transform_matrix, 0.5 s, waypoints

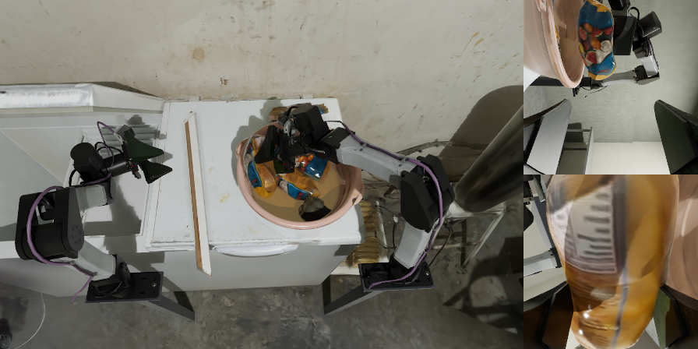R 298 -11 540, 14 82 -56, 4 -57 -82, 73. L 305 271 573, 37 -93 0, 1 0 100, 87. Camera -172 21 1338, 48 -3 -88, -4 -100 1
right matrix: 0.989 0.045 0.139 0.298 -0.089 -0.568 0.818 -0.011 0.116 -0.822 -0.558 0.540; gripper: 0.073
left matrix: 0.931 0.013 0.366 0.305 0.366 0.002 -0.931 0.271 -0.013 1.000 -0.003 0.573; gripper: 0.087

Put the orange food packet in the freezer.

right matrix: 0.978 0.064 0.197 0.284 -0.173 -0.265 0.948 0.050 0.113 -0.962 -0.249 0.593; gripper: 0.034
left matrix: 0.931 0.012 0.366 0.305 0.366 0.002 -0.931 0.271 -0.011 1.000 -0.003 0.573
